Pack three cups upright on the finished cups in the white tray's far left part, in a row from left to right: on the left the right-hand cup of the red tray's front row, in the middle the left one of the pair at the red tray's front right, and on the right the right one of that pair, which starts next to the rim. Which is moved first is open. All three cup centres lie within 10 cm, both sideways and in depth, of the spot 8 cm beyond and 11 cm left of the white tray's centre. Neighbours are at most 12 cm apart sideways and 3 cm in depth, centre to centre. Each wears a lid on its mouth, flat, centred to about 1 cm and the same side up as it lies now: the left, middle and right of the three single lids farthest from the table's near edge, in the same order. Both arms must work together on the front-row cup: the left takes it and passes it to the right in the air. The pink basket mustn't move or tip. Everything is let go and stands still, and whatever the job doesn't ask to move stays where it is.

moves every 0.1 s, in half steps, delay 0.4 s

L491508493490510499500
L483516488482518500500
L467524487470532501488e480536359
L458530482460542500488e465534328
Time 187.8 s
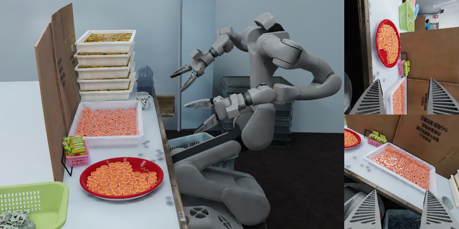C521 R501651775423563488458464583119e608617845 L513654651406534493467406495119e677625673

L450532479454550501485
L448532481452552501491
L448536479452552499486
L450538477452550499492
L453538471450550499486
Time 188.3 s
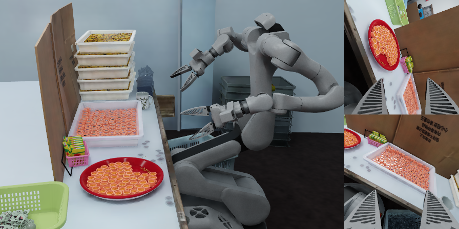C521 R501651775423563488458464583119e608617845 L507662645407535509469410530102e671629648

L453538469450550499491
L451536467452548499486
L451536467452548499491
L453536465450548499486
L451534463450548499491
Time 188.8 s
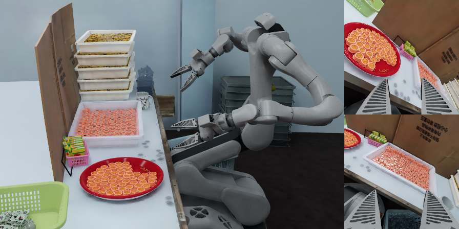C521 R501651775423563488458464583119e608617845 L496673639416544531492432573077e650625615

L450532461452548499486
L446526456450548501491
L442522452449546503481
L439514450449546505486e386438491
L442508452459538506494e418484498
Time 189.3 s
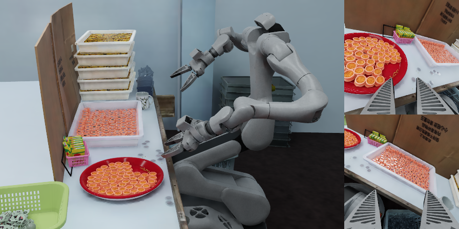C521 R501651775423563488458464583119e608617845 L487686632433561543527466590053e624611597

L437494466471528509500
L451498483485514509500
L468504495497504508500
L488506499e504528504
L498504500e506522503
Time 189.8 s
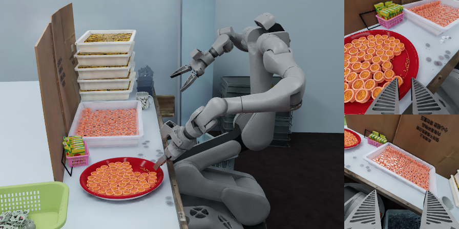C521 R501651775423563488458464583119e608617845 L479698622450578539559498581032e601600593

L502506502
L504506500
hold
hold
hold
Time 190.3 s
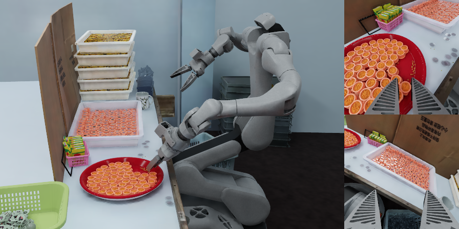C521 R501651775423563488458464583119e608617845 L475698622448576539560501580032e598604594

L500512498
L500524500
L498522504
L494514503
L494508501e504524504
L496506500e506524505
L502508504
